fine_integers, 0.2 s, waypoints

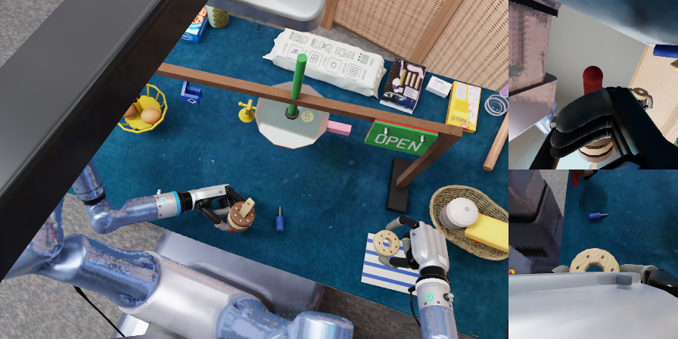R 275 -346 182, -3 70 -72, 100 2 -3, 58, tips -23 68 136, -29 143 136, -29 83 76, -47 87 73, -63 88 64. L 212 -8 100, -42 -90 7, 87 -42 -26, 19, tips 32 88 131, 37 127 130, 36 85 76, 53 87 71, 70 91 66. Camera 21 -129 1083, 32 13 -94, 36 -93 0
27506,-34576,18161,-17566,-17595,-6774,5786,-2332,6820,13649,-2914,14323,13597,-2927,8328,7625,-4713,8656,7297,-6345,8798,6408,21191,-782,10043,13803,11626,-17504,1868,3165,8833,13149,3715,12703,13014,3593,8473,7648,5293,8674,7120,7046,9106,6553

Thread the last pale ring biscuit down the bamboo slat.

27275,-31856,19298,-16632,-18150,-6401,1235,-2332,6774,13656,-2913,14307,13596,-2927,8328,7625,-4713,8656,7297,-6345,8798,6408,21209,-772,10041,13802,11608,-17514,36,3174,8770,13175,3716,12715,13018,3593,8473,7648,5293,8674,7120,7046,9106,6553
